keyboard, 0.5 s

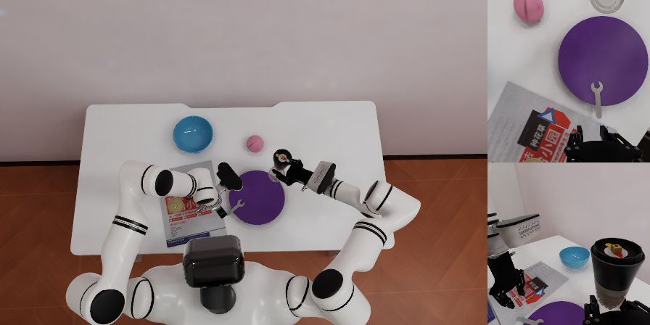R 129 1218 389, -74 47 48, 54 0 84, 35. L -74 1315 270, 7 100 4, 60 -1 -80, 35. Camera 1392, 1 95 32, 100 -1 0

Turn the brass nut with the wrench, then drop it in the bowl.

R> x35 L> d21 f3 s4 k2 q2 j3 x1
